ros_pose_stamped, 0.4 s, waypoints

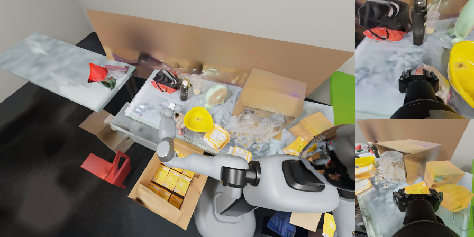R 296 -466 173, 74 30 -60, 37 -93 -1, 102. L 588 540 34, 57 -11 -81, -26 -96 -5, 51. Camera -168 447 1224, 51 4 -86, 9 -100 0
right_pose: {position: {x: 0.2959, y: -0.4665, z: 0.1725}, orientation: {x: -0.880, y: -0.165, z: -0.438, w: 0.087}}
right_gripper: {position: 0.1018}
left_pose: {position: {x: 0.5883, y: 0.5395, z: 0.0345}, orientation: {x: 0.942, y: -0.134, z: 0.307, w: 0.016}}
left_gripper: {position: 0.0506}

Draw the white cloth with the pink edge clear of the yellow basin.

left_pose: {position: {x: 0.5894, y: 0.5377, z: 0.0295}, orientation: {x: 0.942, y: -0.134, z: 0.307, w: 0.017}}
left_gripper: {position: 0.0497}
